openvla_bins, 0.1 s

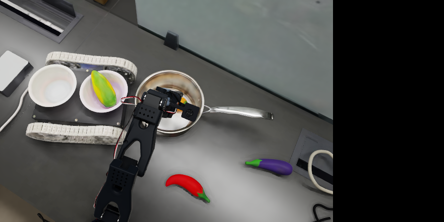R 32 -21 700, 31 6 95, 37 -93 -6, 36. Camera 667, 3 -35 -93

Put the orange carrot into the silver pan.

128 128 128 128 128 128 0
